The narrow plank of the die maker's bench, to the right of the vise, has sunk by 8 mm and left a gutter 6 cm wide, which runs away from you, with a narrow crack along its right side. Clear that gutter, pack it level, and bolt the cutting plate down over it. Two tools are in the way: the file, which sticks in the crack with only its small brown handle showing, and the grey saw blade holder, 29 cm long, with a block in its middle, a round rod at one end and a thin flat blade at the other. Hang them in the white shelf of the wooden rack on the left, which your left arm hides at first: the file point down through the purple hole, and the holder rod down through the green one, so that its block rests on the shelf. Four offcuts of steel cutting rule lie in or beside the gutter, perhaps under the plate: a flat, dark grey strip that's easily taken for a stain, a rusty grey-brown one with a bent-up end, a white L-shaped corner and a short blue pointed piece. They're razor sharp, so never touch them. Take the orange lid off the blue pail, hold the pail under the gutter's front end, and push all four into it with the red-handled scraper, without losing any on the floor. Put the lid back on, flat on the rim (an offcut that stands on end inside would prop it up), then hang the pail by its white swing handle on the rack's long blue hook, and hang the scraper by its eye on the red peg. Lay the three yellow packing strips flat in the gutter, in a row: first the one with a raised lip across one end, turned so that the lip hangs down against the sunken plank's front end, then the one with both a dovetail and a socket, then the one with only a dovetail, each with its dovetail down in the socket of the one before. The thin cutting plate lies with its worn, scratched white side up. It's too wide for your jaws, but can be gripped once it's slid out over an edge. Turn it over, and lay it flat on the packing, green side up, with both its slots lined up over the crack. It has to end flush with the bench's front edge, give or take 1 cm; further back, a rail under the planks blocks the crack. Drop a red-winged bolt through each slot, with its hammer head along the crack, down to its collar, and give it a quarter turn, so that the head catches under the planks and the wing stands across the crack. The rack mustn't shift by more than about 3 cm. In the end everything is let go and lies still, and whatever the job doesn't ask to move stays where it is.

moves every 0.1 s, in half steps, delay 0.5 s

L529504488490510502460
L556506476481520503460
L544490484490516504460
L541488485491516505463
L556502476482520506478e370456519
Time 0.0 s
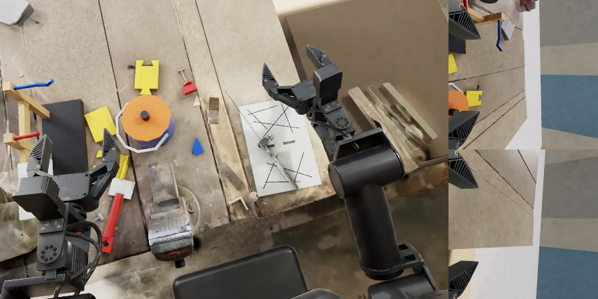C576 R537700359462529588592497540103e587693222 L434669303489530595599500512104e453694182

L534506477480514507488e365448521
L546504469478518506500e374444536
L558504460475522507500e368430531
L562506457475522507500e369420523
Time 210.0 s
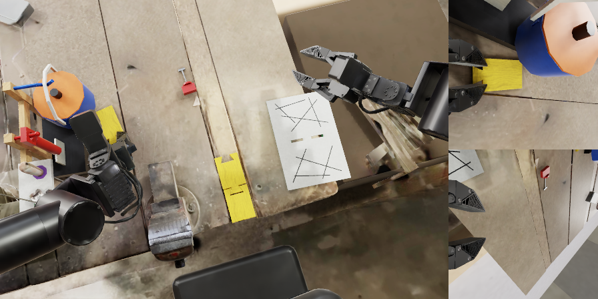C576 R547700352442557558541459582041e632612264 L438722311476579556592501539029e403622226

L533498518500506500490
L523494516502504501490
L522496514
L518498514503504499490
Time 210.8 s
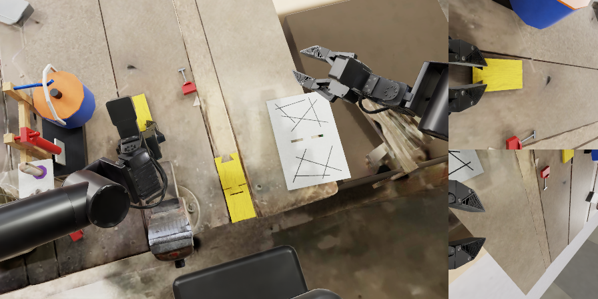C576 R547700352442557558541459582041e632612264 L452722318482579558596501529029e409623234

L513502505
L507500503500502500540
L504500500500502500540
L502500501500502500540e495508496
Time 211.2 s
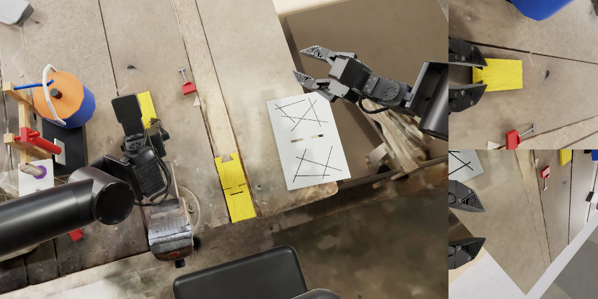C576 R547700352442557558541459582041e632612264 L455722321483579559596501527029e411624236

L501498503500500500526e495508496
L500498504501498498513
L500496504503500499506
L501496503
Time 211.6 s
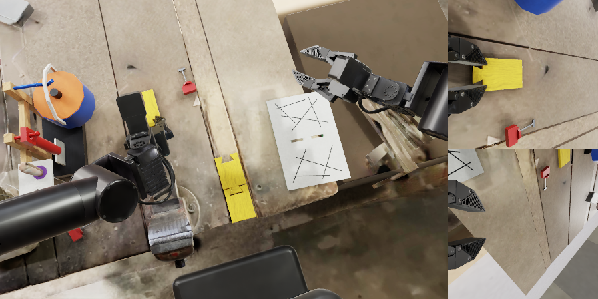C576 R547700352442557558541459582041e632612264 L456722321483579559596500526041e412624237

L501496503
L501496503
L501496503
L501498503
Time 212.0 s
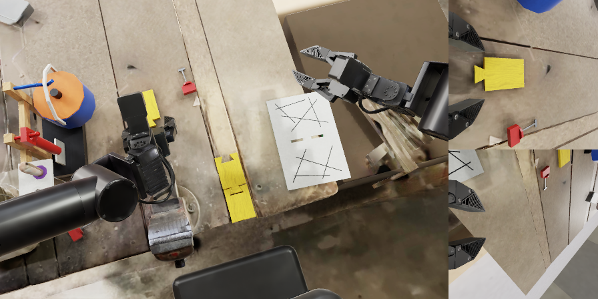C576 R547700352442557558541459582041e632612264 L457722321484579559597500526076e412625236

L501496503
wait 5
L497488518484500496500
L492478535471500492500
L488462560475498492500
L491472553481498494500
L493486538483500495500
L497492523490500498500
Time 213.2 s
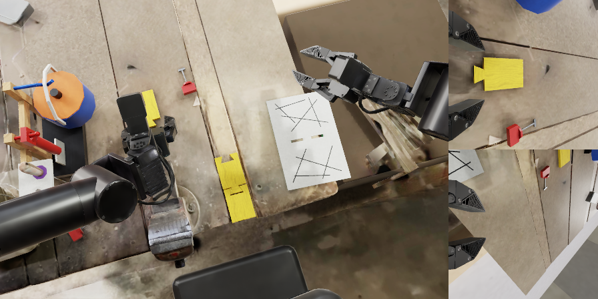C576 R547700352442557558541459582041e632612264 L457724319485583553597501525076e413624237

L498492521494500500500
L501496513490500498500
L498494521491500496500
L500494522489500495500
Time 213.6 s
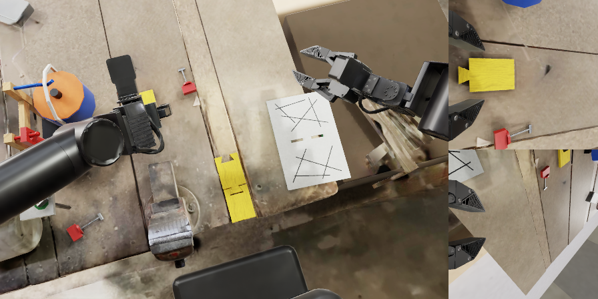C576 R547700352442557558541459582041e632612264 L455720328490592538597500526076e418618242

L499494519488500497500
L501496518490500498500e531512520
L502500512e516512509
L505502504
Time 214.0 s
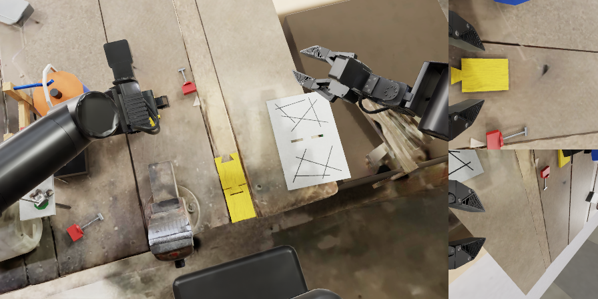C576 R547700352442557558541459582041e632612264 L454719330491595531597500526076e423617246

L504502500
hold
hold
hold
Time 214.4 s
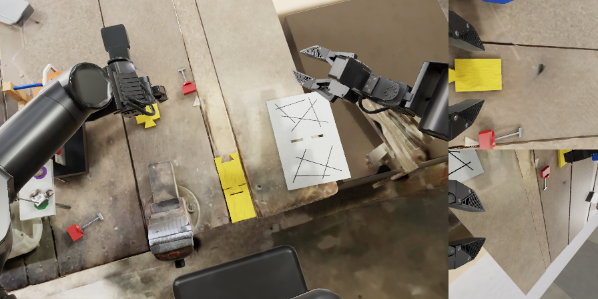C576 R547700352442557558541459582041e632612264 L453718334493597525596501526076e428618250

L503508499501498498500
L499516497501496498500
L498518495500494500500
L497516497
L500516496
L499516497
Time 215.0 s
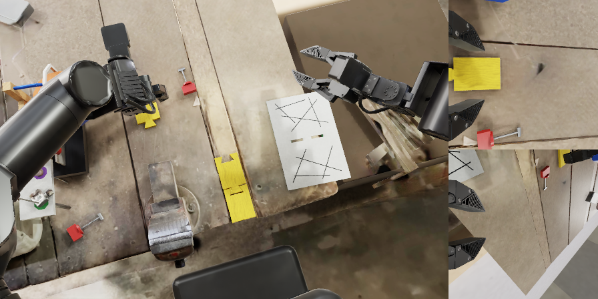C576 R547700352442557558541459582041e632612264 L453719334493597525596500527076e428619250

L498516499
L498510499500498500460
L498504499500500500460
L498502499500500500460
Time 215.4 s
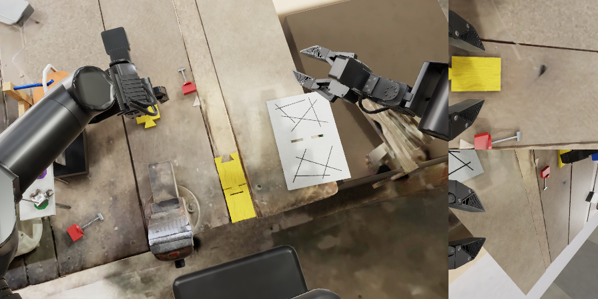C576 R547700352442557558541459582041e632612264 L453722333493597525596500529076e428621250

L498502499500500500460
L499502497500500500460
L498502499500500500460
hold
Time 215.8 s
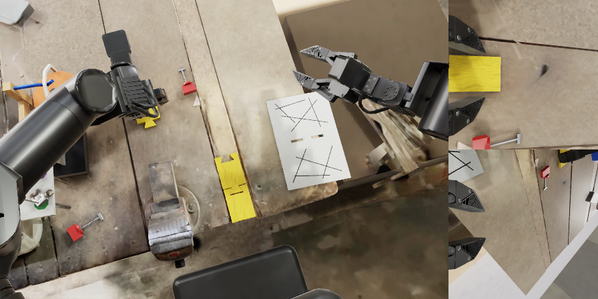C576 R547700352442557558541459582041e632612264 L453723333493596525596500529057e428622250

hold
hold
hold
hold
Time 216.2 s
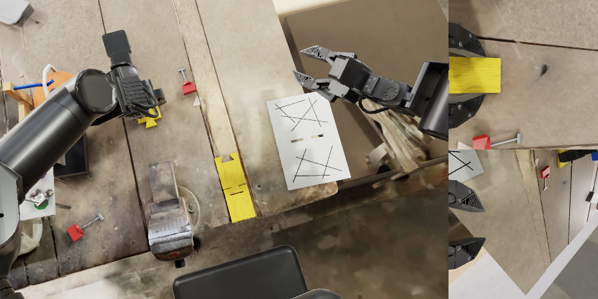C576 R547700352442557558541459582041e632612264 L453723333493596525596500529057e428621250

L499480497
L499458497
L512450498
L522452499
L546460489503502499490
L560462482
L561468480504502500490e490498493
L561474480e492506494
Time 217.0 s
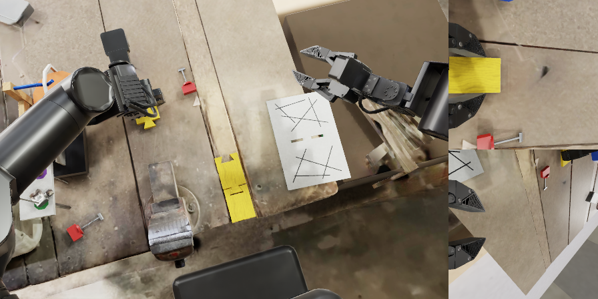C576 R547700352442557558541459582041e632612264 L453720332492597524596500529057e427620249

L569484475503502499490
L574486473503504499490
L574492473
L574498473503504499490
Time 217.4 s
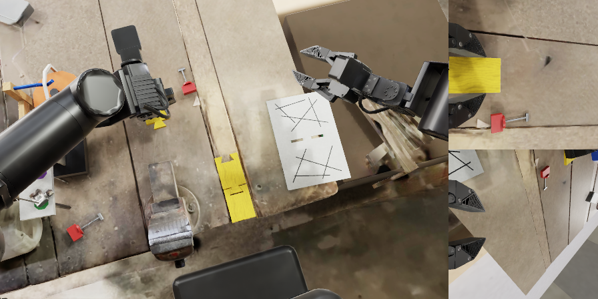C576 R547700352442557558541459582041e632612264 L461713329491596526596501529057e426616248

L575504471e514526508
L575512471503504499490e518532510
L575520471503504497490
L567522470
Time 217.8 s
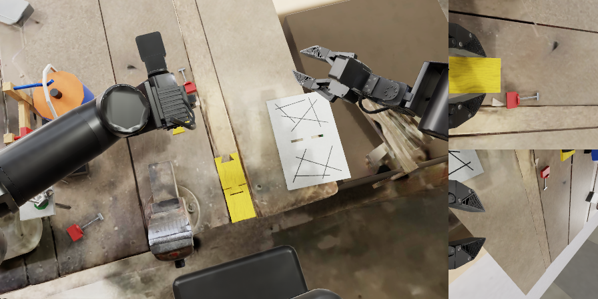C576 R547700352442557558541459582041e632612264 L474710325491595528596501528057e426617248

L545512482
L534514486502502501490
L531514489
L531518483
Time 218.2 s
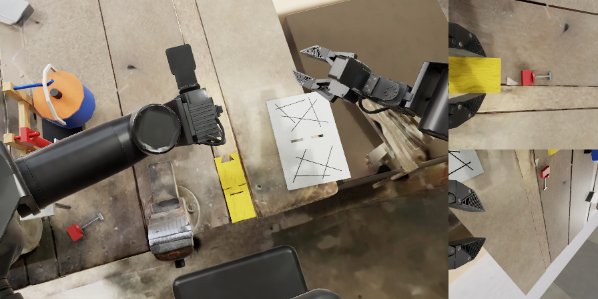C576 R547700352442557558541459582041e632612264 L487711320491595531596500527057e429621250

L525514487
L517510492
L509510493
L505512493
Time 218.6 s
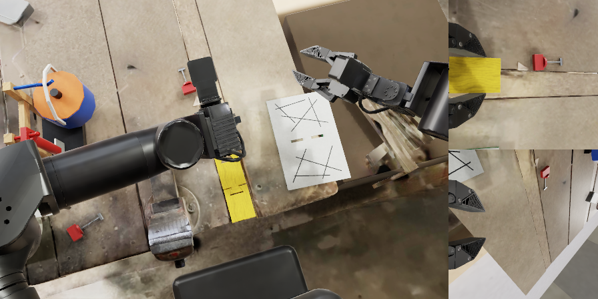C576 R547700352442557558541459582041e632612264 L497715316492594532597500526057e433624252

L503514493e499518497
L505514493e499520497
L505514493
L503508497
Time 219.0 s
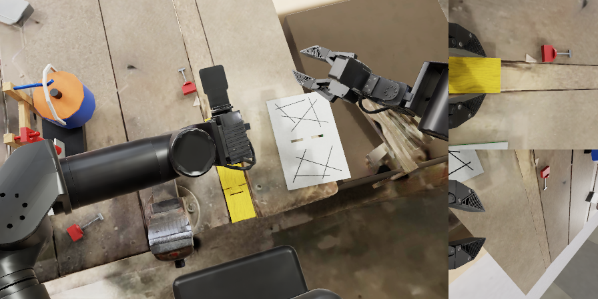C576 R547700352442557558541459582041e632612264 L500717314492594532597500526057e436627253

hold
hold
hold
hold
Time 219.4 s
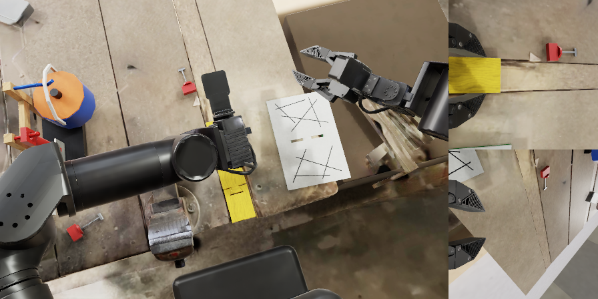C576 R547700352442557558541459582041e632612264 L501720313491594532597500525057e436629253

L502502496502502501490
L502506490
L501506487
L498504495
hold
L498502499
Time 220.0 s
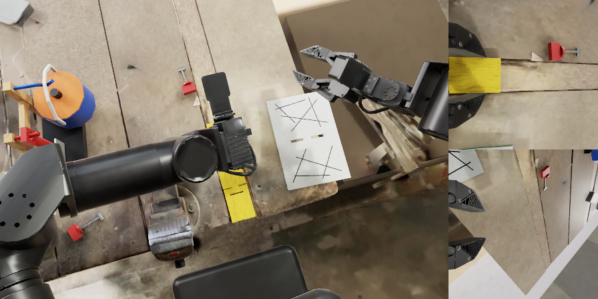C576 R547700352442557558541459582041e632612264 L501721313491594533597500525057e436630253

L498504499
L496506498
L498508499
L498510499
